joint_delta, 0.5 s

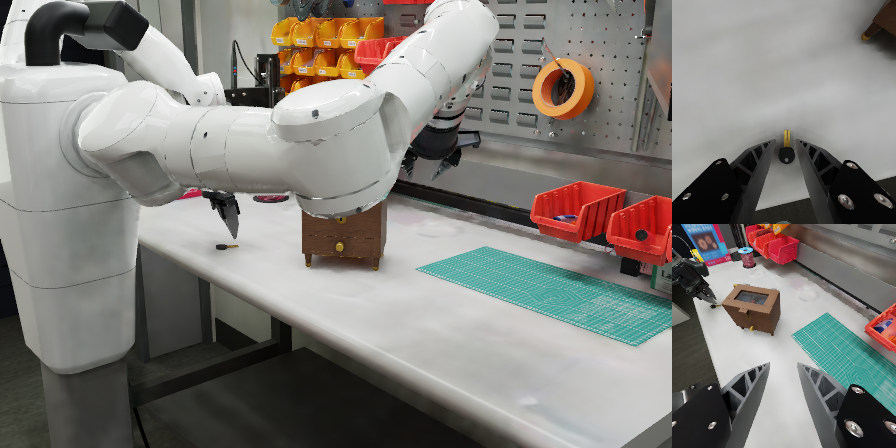R joints 43 -7 -24 -100 56 52 59, 452 -263 221, 42 52 -75, 78 -63 0, 33. L joints 121 62 -100 -113 -144 33 6, 415 219 34, 19 -7 -98, -35 -94 0, 24. Camera -434 -978 471, 67 69 -28, 72 -70 0

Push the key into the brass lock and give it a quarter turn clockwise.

R500500500500500500500501 L528502496508506481502499
